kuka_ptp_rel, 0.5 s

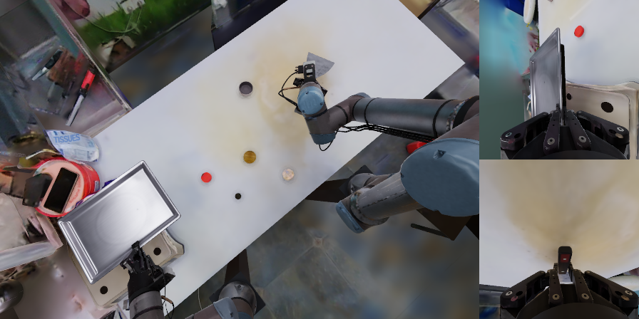R joints 81 -74 133 -177 -123 46, 502 -442 95, 30 -60 -74, 89 45 0, 26. L joints 78 -116 158 -182 -82 -96, 400 444 203, 78 -1 -63, -63 1 -78, 7. Camera 332 78 904, 12 -10 -99, -62 -78 0

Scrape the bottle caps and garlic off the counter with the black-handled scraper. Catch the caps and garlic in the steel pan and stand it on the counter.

R: PTP_REL {A1 -1.12, A2 -12.08, A3 0.32, A4 17.21, A5 10.46, A6 -4.34}
R: GRIP(0.3)
L: PTP_REL {A1 -34.58, A2 -3.53, A3 -1.63, A4 22.42, A5 23.22, A6 -31.64}
L: GRIP(0.0)
